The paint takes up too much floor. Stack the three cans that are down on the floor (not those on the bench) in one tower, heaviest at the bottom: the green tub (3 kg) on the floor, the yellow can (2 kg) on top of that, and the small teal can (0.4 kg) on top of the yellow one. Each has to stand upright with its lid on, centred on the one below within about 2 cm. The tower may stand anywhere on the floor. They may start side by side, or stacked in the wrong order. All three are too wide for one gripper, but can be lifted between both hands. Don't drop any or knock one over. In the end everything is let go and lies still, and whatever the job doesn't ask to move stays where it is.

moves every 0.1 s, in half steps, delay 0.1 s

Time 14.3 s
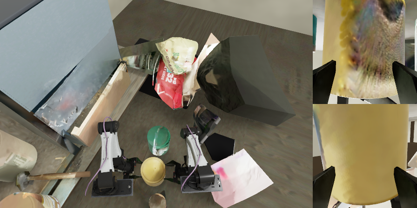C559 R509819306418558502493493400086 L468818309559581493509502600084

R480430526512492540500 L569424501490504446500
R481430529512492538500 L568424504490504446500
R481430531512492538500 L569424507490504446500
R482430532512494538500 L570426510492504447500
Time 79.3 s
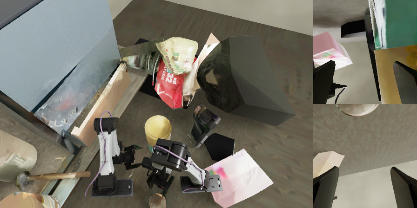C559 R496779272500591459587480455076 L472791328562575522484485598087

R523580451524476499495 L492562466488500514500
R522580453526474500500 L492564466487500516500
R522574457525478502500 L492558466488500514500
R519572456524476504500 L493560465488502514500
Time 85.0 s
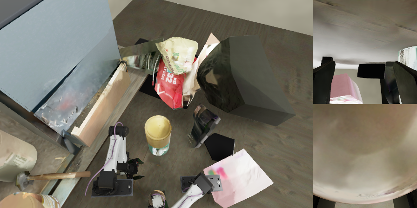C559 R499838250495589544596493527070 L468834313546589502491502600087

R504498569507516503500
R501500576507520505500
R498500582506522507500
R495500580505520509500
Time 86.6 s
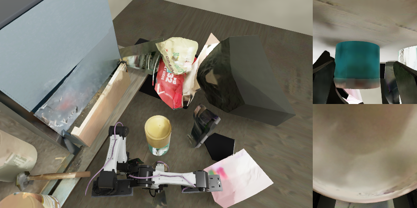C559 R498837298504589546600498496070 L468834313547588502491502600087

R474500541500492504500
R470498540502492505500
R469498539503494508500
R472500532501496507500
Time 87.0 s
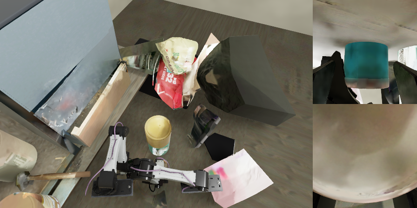C559 R499837303505589546600495497070 L469834313547588502491502600087

R474500522501496507500
R474502506499496508500
R473502497496496509500
R473502491494496508500
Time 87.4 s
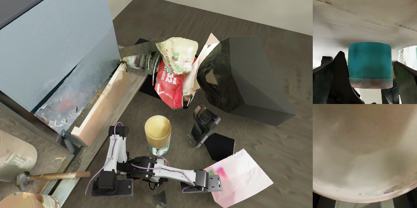C559 R500837305506589546600494498070 L469834313547588502491502600087

R473502487494496510500
R472502488494498510500
R472502484494498510500
R470502479491498511500
R471504475491498511500
R472504480491500511500
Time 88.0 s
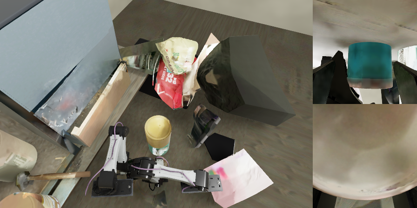C559 R499837303505589546600495500070 L469834313547588502491502600087

R474502485492500510500
R477502488492500510500
R476502490494500510500
R476502490494500510500
R476502490494500510500
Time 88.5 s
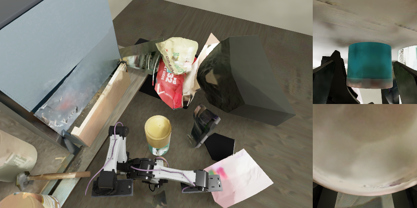C559 R499837302504589545600495500070 L469834313547588502491502600087

R477500493494500508500
R481500494497500507500
R484500498
R487498499
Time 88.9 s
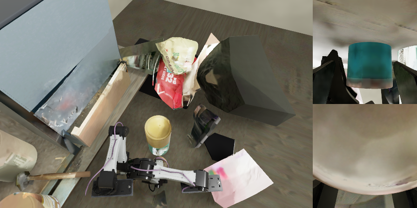C559 R497838301502590543600498500070 L469834313547588502491502600087

R491498501
R495498502
R497498503
R497498503
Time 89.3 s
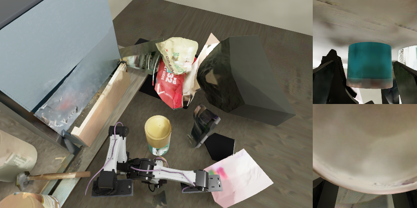C559 R496838301501591542600499500070 L469834313547588502491502600087

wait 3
R497486497495506502500
R498472490491510505500
R501444481482520508500
R502418475474530511500
R492430482478526510500
R497432486474532511500
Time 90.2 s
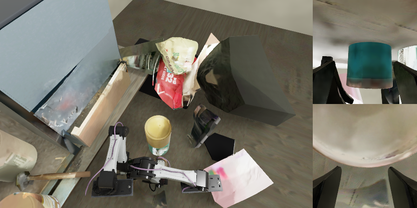C559 R497830298500593536600503492070 L469834313547588502491502600087

R513432484468536508500
R536426487464540504500
R535426493463544506500
R536438502464544509500 L501502503503502499500
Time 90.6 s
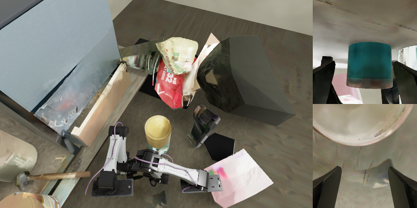C559 R497820298499597523596507474070 L469834313547588502491502600087

R545448506464544509500 L504502506
R554460510464544509500 L507504509507506499495
R555466514467544512500 L509506515510508498495
R550470515472544516500 L511506520512510496493
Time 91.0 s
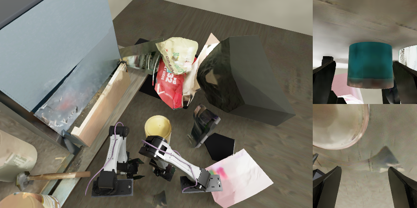C559 R505813301500600508586504449070 L469834313547588502492502600084

R547472517474542520500 L513508527517512496496
R542478520477538523495 L515510530519512495493
R540482523481538525495 L515510530519514495495
R538490524482536523500 L514512528518514494492
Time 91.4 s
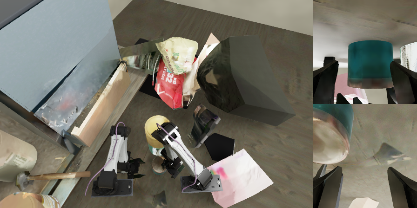C559 R515811307494600498568502426067 L471834315548588504497498600076

R540498519480536522500 L513512525517512496495
R537508515478534521500 L515512521517512496493
R531516519477536523500 L515512517517514496495
R522524520475534524500 L516512520518514494492
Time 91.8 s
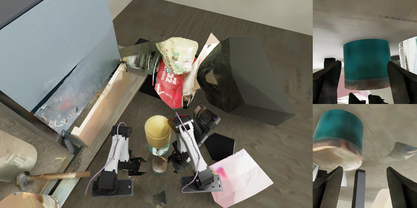C559 R522811315483598496546504411065 L473835318550586506502491600067

R516528513472534525500 L514512519518514494495
R507536499468534525500 L515512515515514495500
R499540487465536527500 L515514511515514495500
R487546475462538528500 L516514509515512495500
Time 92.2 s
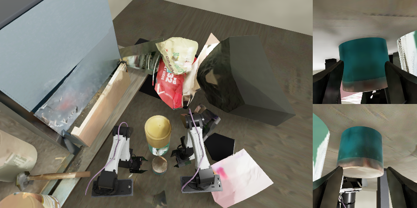C559 R526818325472596495526503404065 L475835321552585508508485599061

R480548470462544529500 L513514510515512495500
R473546461462546529500 L513514505513512495500
R472540458462544528500 L512516503512510496500
R475526461469536522500 L509514499510508498500
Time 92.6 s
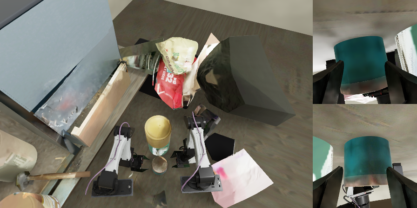C559 R524828324460591490508493401065 L477835324554583510513480597061

R478518469476532520500 L506514496510508498500
R480512474482528518500 L505514498508506497500
R484512476484526517500 L504514500508506497500
R486510477485522515500 L503514497507506499500
